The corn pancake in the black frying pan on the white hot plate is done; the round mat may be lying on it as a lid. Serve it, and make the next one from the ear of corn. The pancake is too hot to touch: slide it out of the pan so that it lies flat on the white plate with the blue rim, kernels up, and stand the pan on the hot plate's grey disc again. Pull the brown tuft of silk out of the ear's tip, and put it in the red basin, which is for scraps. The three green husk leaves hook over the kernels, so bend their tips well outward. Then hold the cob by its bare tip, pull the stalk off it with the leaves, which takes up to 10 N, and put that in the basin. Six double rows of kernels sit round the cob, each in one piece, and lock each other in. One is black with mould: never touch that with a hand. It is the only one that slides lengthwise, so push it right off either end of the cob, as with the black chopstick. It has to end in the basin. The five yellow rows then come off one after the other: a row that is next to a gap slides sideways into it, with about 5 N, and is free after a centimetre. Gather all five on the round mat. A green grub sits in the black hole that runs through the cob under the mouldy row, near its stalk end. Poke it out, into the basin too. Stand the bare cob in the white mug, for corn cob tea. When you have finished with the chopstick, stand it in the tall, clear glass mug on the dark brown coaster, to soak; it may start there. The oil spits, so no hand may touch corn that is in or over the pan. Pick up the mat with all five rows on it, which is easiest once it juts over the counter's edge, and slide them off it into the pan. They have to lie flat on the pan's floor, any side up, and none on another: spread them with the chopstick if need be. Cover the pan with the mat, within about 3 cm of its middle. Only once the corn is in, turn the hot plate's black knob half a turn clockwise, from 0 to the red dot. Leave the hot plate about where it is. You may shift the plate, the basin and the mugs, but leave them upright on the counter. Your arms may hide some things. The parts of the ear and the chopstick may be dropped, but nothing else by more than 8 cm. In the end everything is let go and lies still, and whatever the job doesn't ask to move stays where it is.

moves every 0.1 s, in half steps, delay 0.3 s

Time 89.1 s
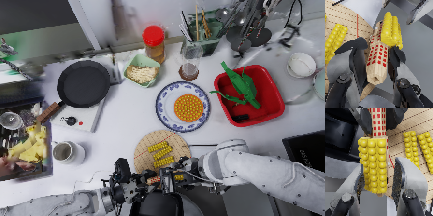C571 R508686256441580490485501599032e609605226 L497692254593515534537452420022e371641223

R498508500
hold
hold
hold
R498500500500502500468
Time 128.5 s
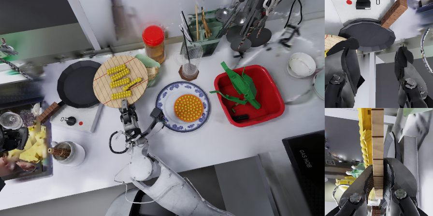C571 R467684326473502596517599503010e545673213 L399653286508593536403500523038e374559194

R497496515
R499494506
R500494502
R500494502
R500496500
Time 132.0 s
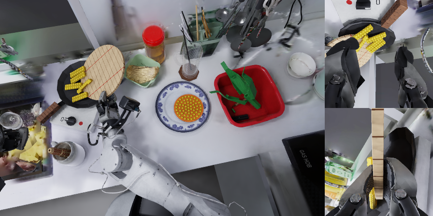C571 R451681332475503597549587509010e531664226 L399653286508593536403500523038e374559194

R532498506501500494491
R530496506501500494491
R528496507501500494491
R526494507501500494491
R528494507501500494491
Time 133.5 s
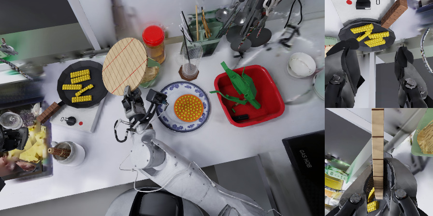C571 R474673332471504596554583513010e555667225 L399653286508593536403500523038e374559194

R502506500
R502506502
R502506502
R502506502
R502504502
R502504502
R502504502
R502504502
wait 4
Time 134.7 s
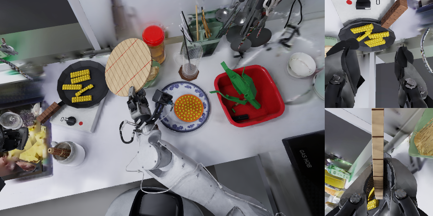C571 R476673332470503595552584514010e559667224 L399653286508593536403500523038e374559194

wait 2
R491504498496496503491 L500500502499490494500
R479506498493492507491 L503500504498480490500
R453514497488480521491 L504500509498460480500
R432518495481472530491 L509500513497442472500
R417526492476466535491 L509502515496432468500
R407526494473462540491 L509502517495430466500e485518507
R415526494474466536491 L509504517495430466500e485520509
R428524498479470530491e447494508 L507506515494430467500
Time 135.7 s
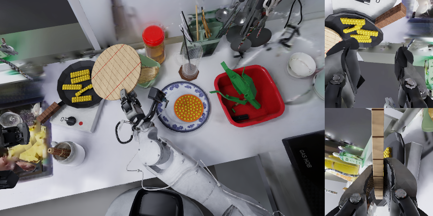C571 R465677330453508588535593510010e556667224 L400653287511592537402516487038e372561194

R447524498486478523491e452496505 L509506513492438469500
R463530499487486517491 L507504515495446473500
R480534500491492508491 L507504513495452476500e498500511
R490530500 L506504511495456476500e505486513
R496524501 L499504506495468487500
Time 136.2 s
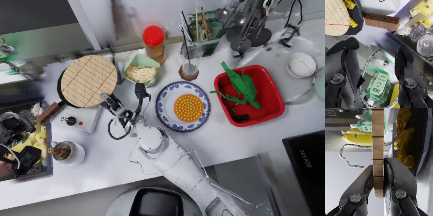C571 R447683329429506570506600498010e546666227 L402654291514591539437539433038e367568196

R495522497 L497502505498480492500
R495512497 L501502504499492496500
R495504497 Le503492506
R495498497 Le505490505
R495498497
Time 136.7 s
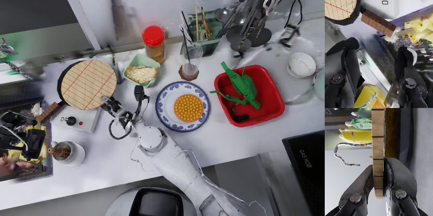C571 R445690329428506569504600496010e542665228 L403655293515590541465544417038e367568198

R495498497
R495498497
R495498497
R495498497
R497500496
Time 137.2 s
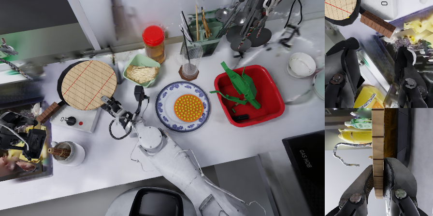C571 R445690329428506569504600496010e542665228 L403655293515590541465544417038e368567198

hold
hold
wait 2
R502500500500500502514 L500500502499492496479
R504500499500500502510 L503502504498484492479
R507504497500500500507 L503506506495470485486
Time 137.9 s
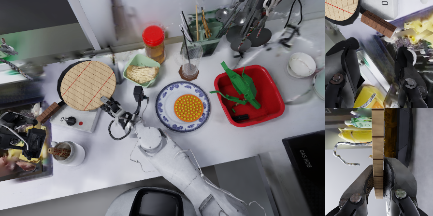C571 R445690328427506568504600496010e542665228 L403655293515590541465544417038e368567199

R513504493 L505510507492458479500
R525506481 L504510511492452477500e502492520
R535506471 L508512511491450475500e502492522
R532508474 L503516507489446476500
R525506481 L506516509488444472500
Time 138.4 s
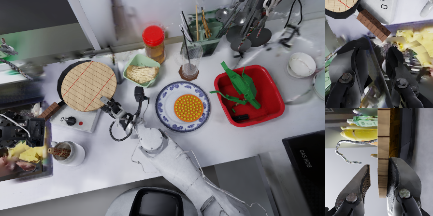C571 R446689327427504568503600497019e544666227 L404656294517589542495543410017e367567200

R512506489 L506514509489454476500
R507506497 L505512507492462481500
R502506500 L505510505495474487500
R504506501 L504508501497486493500
R504506501 L502506498497494496500
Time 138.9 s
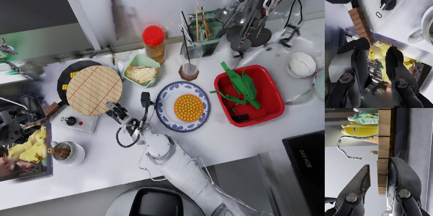C571 R451689322427504568503600497019e550669222 L405659296518589542546530416017e367567204

R504506501 L500504498
R502506502 L500504498
R502506502
R502506502 L502502498
R502504502 L502502498
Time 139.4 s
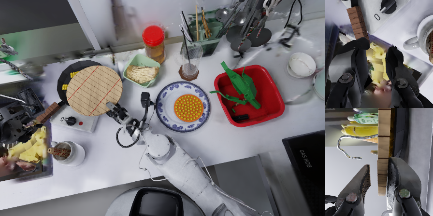C571 R451689322427505568503600497019e551669222 L406660297519589542555526421017e366568205

R502504502
R502504502
R502504502
R502504502
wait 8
R500502500498500500533
R500502500498500500533
R500502500500500500522
R500502500500500500505
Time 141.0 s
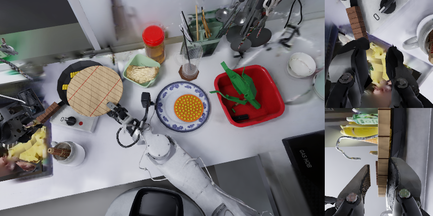C571 R451690322427505568504600496024e551669222 L406660297519589542555526421017e366568205

R502502498
R503502493
R508502488
R513502485
R510502490
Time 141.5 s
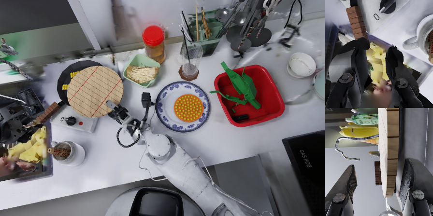C571 R452691322427506568504600496051e551669222 L406660297519589542555526421017e366568205

R503502495
hold
hold
R500494498500500500460
R500488498500500500460
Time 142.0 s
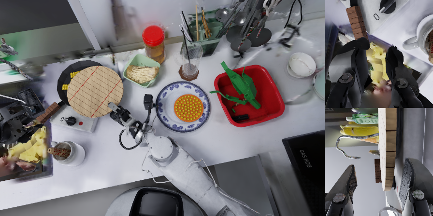C571 R454691321427506568504600496051e553670221 L406660297519589542555526421017e366568205

R500482498500500500461
R500480500500500500480
R497480505502500502492
R492480510502500502492
R474484521503500504492
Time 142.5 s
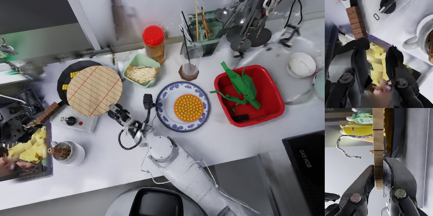C571 R453689320427506568504600495009e553669221 L406660297519589542555526421017e366568205

R459490530
R459498528
R464502523
R480508512
R491512504
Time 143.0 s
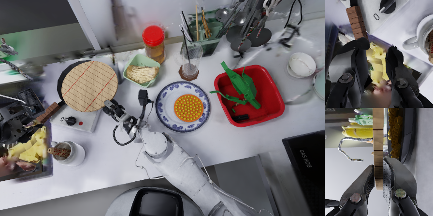C571 R448687324427505568503600496009e548668224 L406660297519589542555526421017e366568205

R498508500
hold
R496494499
R496494499
R496494499
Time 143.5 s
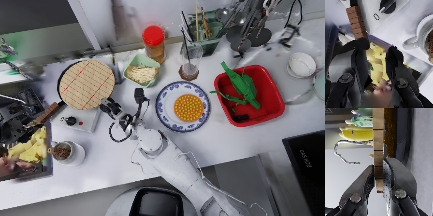C571 R445690327427505569504600496009e543666227 L406660297519589542555526421017e366568205

R496494499
R496494499
R498496500
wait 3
R500500500500500502531 L502504502497490496500
R500502500500500502531 L503506504496482491500
R500506500500500500524 L506512509492464481500
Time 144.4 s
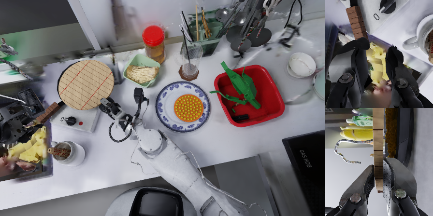C571 R445690327427505568503600497009e543666227 L406660297519589542555526421017e366568206

R500506500498500498506 L504518511488444472500
R502506500 L505524513486436468500
R504506497 L505526513485432466500
R521506482 L505526515485430464500
R540504466 L505528517483430465500
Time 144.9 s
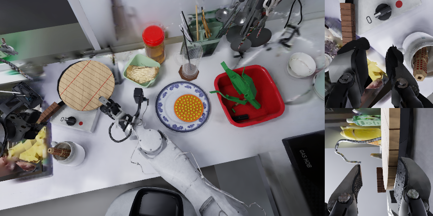C571 R445690327427504568503600497039e543666226 L408663298520589542581509442017e364572208

R554496453 L505530517481430467500
R557482446 L507530517482432469500
R562468439 L505532517478430472500
R567462438 L505534517477430474500
R562464443 L505532517477434478500
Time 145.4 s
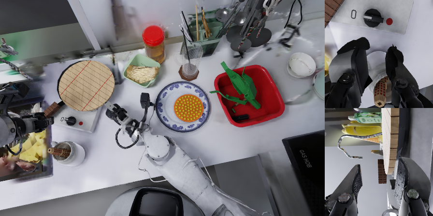C571 R452688320427504568503600497039e552669221 L410671301522589541597475504017e361581213

R556468451e554508443 L505532515478438480500
R540480466e532506455 L503530516481444485500
R528490478 L501528514482450489500
R514500489 L502526512482456491500
R505504495 L500524512482458493500
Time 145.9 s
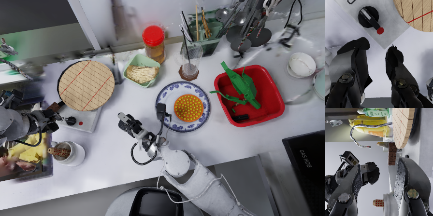C571 R466678307427504568503600497039e569672209 L413679303519592533568463564017e359594221

R502506498 L500522512484460493500
R502506500 L501520514485460495500
R504506499 L498514513489470498500
R504506499 L500508510494482499500
R504506499 L497502507498492498500
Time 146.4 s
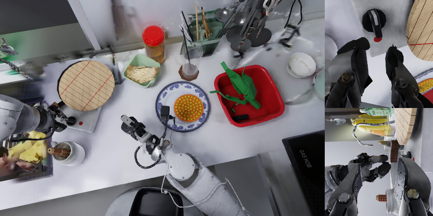C571 R468677304427504568502600497039e571672206 L414686305515596523534473590017e360603227

R502508500 L497500507
R502508500 L493500505
R502506502 L493500503
R502504500 L494500503
R502504500 L494500503
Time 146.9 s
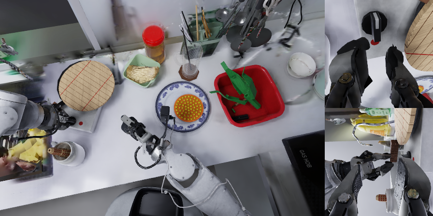C571 R468677304427504568502600497039e571672206 L415688306514597521523477594017e361607230

R502504500 L494500503
R502504500 L494500501
R502504500 L494500501
L496500501
L496498503
L496498501
L496498501
L496498503
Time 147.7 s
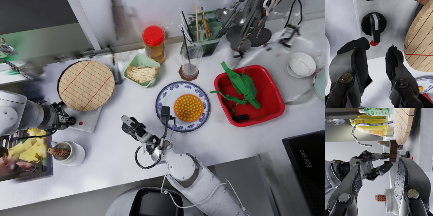C571 R468678304427505568503600496039e571672205 L415688306514597521523476594017e362607231

L496512503498500502500
L497524505497500505500
L499536506497500505500
L499540506496500503500
L499538504
L501534504
L500522500501516504500
L498510498503532507500
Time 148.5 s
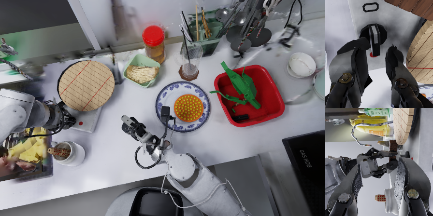C571 R468678304427505568503600496039e571672205 L415694308512597519524479595017e363611233

L498504498503540507500
L492498502504544509500
L491494504506544511500
L493494503506542511500
L496496503506542509500
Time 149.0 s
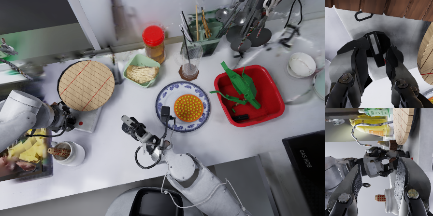C571 R468678304427505568503600496039e571672205 L416699308513598518547478586017e364610236

L500498500503542507500
L500498500503546507500
L500500502504550509500
L500500502506558511500
L500498502507566513500
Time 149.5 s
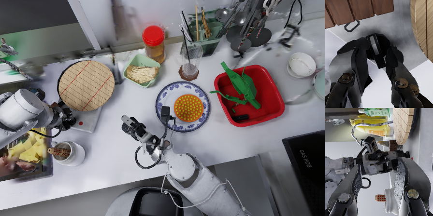C571 R468678304427505568503600496039e571672205 L414698308511598518579480558017e364606238

L500498500505576513500
L500498500505584515500
L500500500507586515500
L500500502507588515500
L500500500507588515500
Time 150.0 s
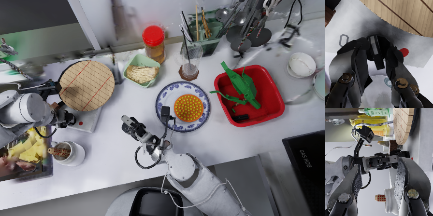C571 R468678304427505568503600496039e571672205 L414698308510598516599489500017e365605239

L500500500507588515500
L500500500507588515500
L500500500509588513500
L500500500509588513500e497512494
L500500498509588513500e497514493
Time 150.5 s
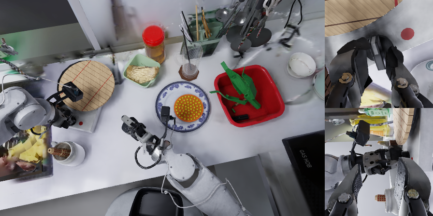C571 R468678304427505568503600496039e571672205 L414698309509598515567505426017e366605241

L500500498506582511500
L498500498506574511500
L498500498506562509500
L498500498505552507500
L500500498503538506500
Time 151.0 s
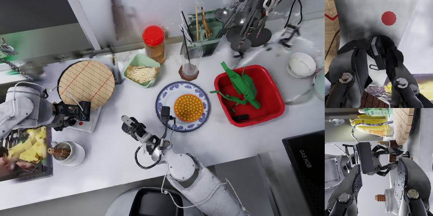C571 R468678304427505568503600496039e571672205 L414698309509598515492515402017e365607240

L500500498503528504500
L498492498500504500500
L497484496498484498500
L493464495502484498500
L493446493505490495500
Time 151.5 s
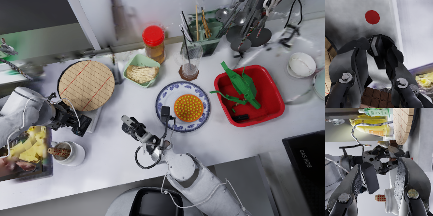C571 R468678304427505568503600496039e571672205 L414698309510598515456517412017e365606239

L490434492509492494500
L490430490509492494500
L492446491507494495500
L493464495
L495484497
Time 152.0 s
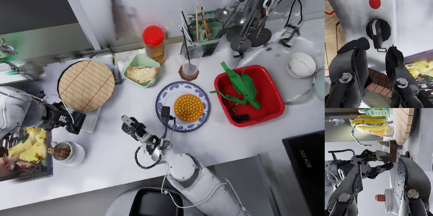C571 R468678304427505568503600496039e571672205 L413687307511598518466521408017e362603234

L498492498
hold
hold
hold
hold
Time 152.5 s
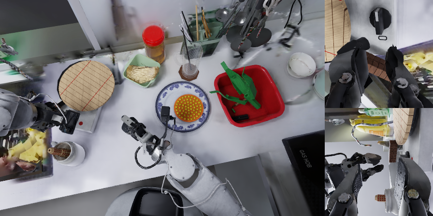C571 R468678304427505568503600496039e571672205 L412681306512597521468524408017e361600229

hold
hold
hold
hold
hold
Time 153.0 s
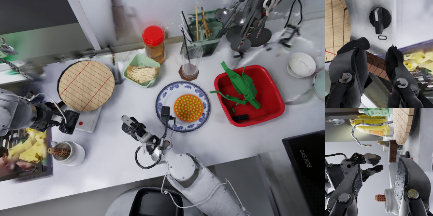C571 R468678304427505568503600496039e571672205 L412681306513597521468524408017e361599229

hold
hold
hold
hold
hold
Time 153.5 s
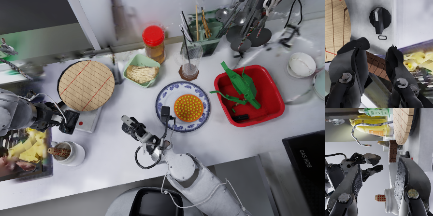C571 R468678304427505568503600496039e571672205 L412681306513597521468524408017e361599229

hold
hold
hold
hold
hold
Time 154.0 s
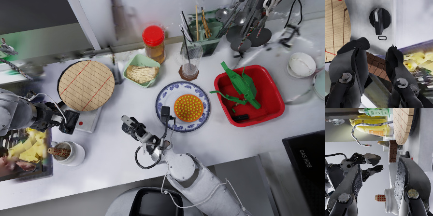C571 R468678304427505568503600496039e571672205 L412681305513597520468524408017e361599229

done
